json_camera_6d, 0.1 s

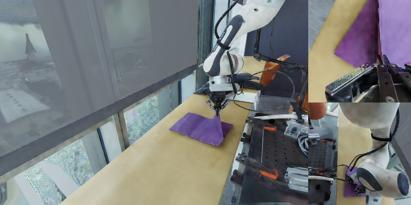R 359 65 852, 6 98 20, -99 3 13, 2. Camera 517, -9 -91 -40
{"arm": {"position": [0.359, 0.065, 0.852], "rotation": [-0.125, 0.209, -0.970, -0.990, 0.034, 0.135], "gripper": 0.002}}

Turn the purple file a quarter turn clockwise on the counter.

{"arm": {"position": [0.361, 0.063, 0.849], "rotation": [-0.124, 0.212, -0.969, -0.989, 0.052, 0.138], "gripper": 0.000}}
